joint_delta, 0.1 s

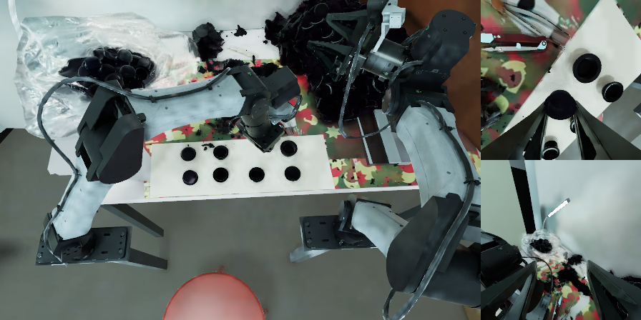R joints -14 62 40 22 -70 0, 307 -227 326, 57 82 0, 82 -57 2, 73. L joints -61 133 112 -58 5 -12, 227 -131 50, 1 -21 -98, -76 -64 13, 39. Camera -103 -55 719, 39 -2 -92, -5 -100 0

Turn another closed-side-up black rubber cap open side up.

R497508507483497502501 L483549551407437521496
